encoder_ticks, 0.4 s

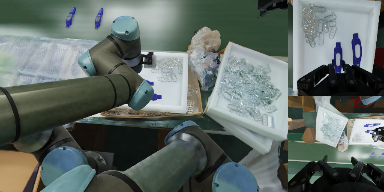R joints 45 -128 110 -95 -71 -41, 371 -286 441, 48 -2 -88, 0 100 -2, 88. L joints 50 -93 135 -133 -90 -134, 368 87 73, 1 0 -100, -100 -8 0, 30. Camera -10 -23 761, 42 9 -90, 10 -99 -5
2558,597,3299,965,1239,1581,88,2611,995,3587,530,1027,519,30

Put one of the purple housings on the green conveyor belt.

2558,597,3299,965,1239,1581,88,2610,984,3582,546,1027,518,0
